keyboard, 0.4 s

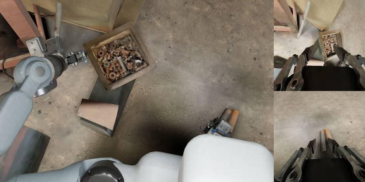R 323 1594 255, 37 72 58, 84 0 -54, 43. L -196 1317 425, 25 86 44, 91 -37 21, 68. Camera 1686, 0 97 23, 100 0 0

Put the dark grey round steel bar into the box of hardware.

R> d1 f9 w4 x1 L> a1 r2 w1 e1
